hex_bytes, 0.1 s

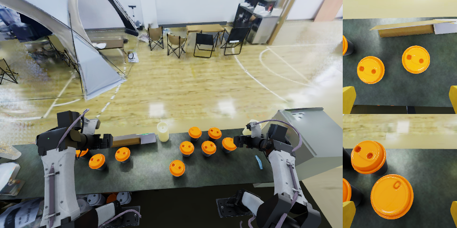R 391 666 384, -21 70 68, 98 13 17, 94. L -353 553 304, -4 89 45, 100 0 8, 94. Camera 850, -1 76 65, 100 2 0

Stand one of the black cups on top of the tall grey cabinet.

75D80482F82388F7AD000800800800800800800000
